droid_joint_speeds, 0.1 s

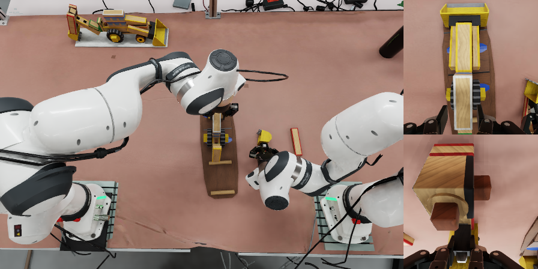R joints 21 17 52 -155 -90 122 -21, 230 -213 46, 70 -9 -71, 13 99 0, 22. L joints -83 17 25 -109 -9 123 -53, 300 -8 210, -1 0 -100, -2 -100 0, 44. Camera -49 27 1057, 31 3 -95, 0 -100 -3

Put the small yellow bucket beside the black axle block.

[0.04, 0.08, -0.02, 0.02, -0.03, -0.05, 0.05, 1.00, 0.00, 0.00, 0.00, 0.00, 0.00, 0.00, 0.00, 0.50]
